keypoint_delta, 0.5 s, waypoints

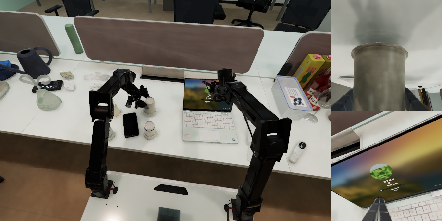R 255 618 679, -2 67 74, 88 37 -31, 0. L -99 731 686, 64 77 -8, 13 -1 99, 59. Camera 810, 0 76 65, 100 0 0

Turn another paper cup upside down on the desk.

R500500500 L499530503517489524511485467
